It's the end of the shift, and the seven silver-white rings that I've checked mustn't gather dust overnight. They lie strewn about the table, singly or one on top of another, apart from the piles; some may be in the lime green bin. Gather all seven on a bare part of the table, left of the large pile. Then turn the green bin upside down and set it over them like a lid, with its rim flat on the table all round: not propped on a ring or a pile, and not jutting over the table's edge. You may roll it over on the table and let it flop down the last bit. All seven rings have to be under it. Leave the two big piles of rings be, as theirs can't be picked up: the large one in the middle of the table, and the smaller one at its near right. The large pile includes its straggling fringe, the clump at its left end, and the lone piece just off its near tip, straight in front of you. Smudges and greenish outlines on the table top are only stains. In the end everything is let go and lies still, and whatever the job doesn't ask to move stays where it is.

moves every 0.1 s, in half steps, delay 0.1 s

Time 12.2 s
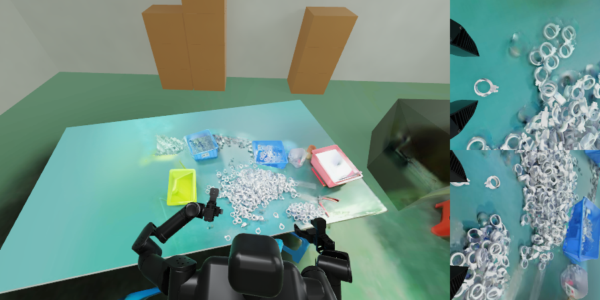C549 R609773350484561578598500521094e601757229 L485787373508591541598500481055e413735304

L512498503
L514498504501504498500
L515500503501504498500
L511500505
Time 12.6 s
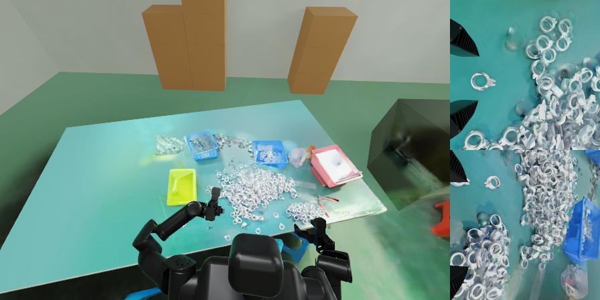C549 R609773350484561578598500521094e601757229 L487787374509591541598500478055e413733306

L508500503e499486512
Le494484508
hold
L504498498
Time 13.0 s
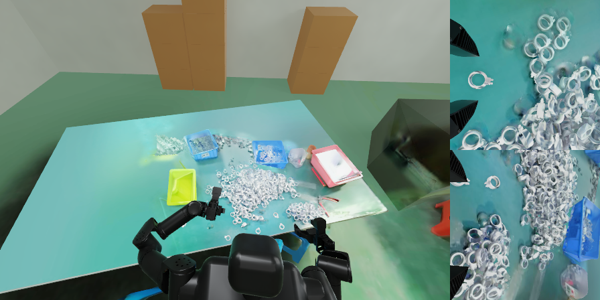C549 R609773350484561578598500521094e601757229 L488787375509591542598500478055e413732307

L504498498
L504498498
hold
hold
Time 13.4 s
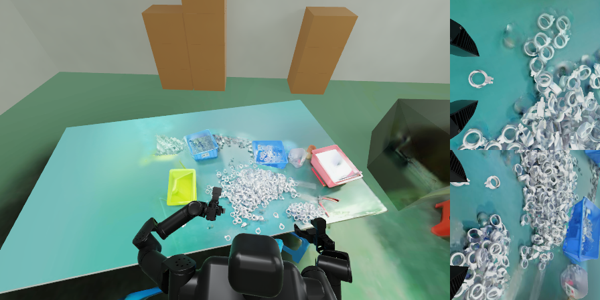C549 R609773350484561578598500521094e601757229 L488787374509590542598500478055e413732308

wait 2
L503524509
L507546519
L502556518
L500548514
L497528508499502502460
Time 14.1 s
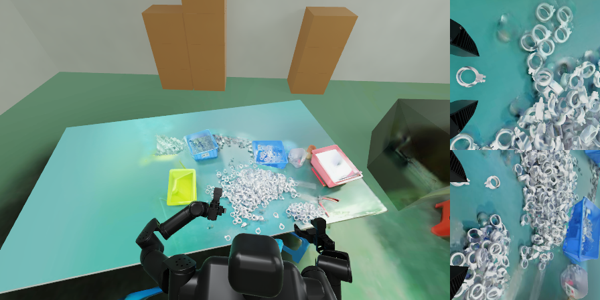C549 R609773350484561578598500521094e601757229 L489794378510590542597499478055e415734308

L499512502499502502460
L497502501499500502460
L498500503499500502471
L498502503500500500472
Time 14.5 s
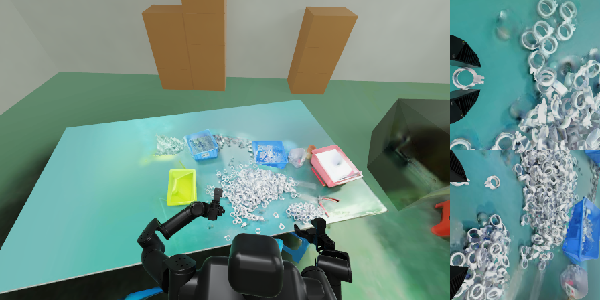C549 R609773350484561578598500521094e601757229 L489796378510591541597500477028e416735308

L499500502500500500472
hold
hold
hold
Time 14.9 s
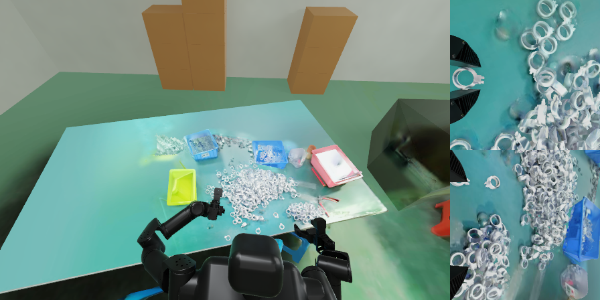C549 R609773350484561578598500521094e601757229 L489796378510591541597500477028e416735309

L499486502
L499472502
L499452504
L501442503
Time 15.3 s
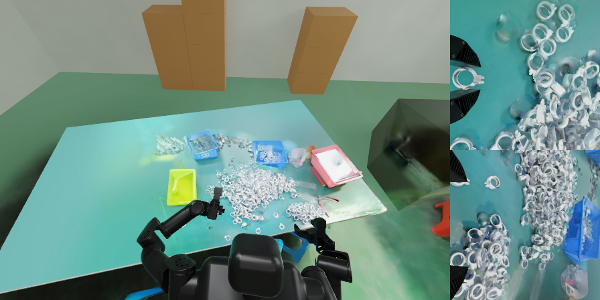C549 R609773350484561578598500521094e601757229 L489793378510591540597500477028e416734309

L502460504
L501484506
hold
hold
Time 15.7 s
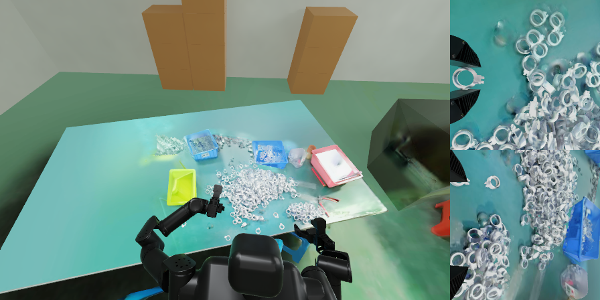C549 R609773350484561578598500521094e601757229 L489787378510591541597500477028e414732310

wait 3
L473498490
L444500480502498501490
L430504475
L434506473500496500490
L431504474
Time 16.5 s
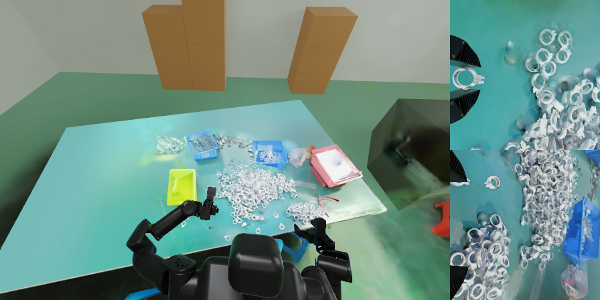C549 R609773350484561578598500521094e601757229 L479787375509591541597500478028e407728303

L431504474
L431504474500498500490
L431504474
L432504472499496502490
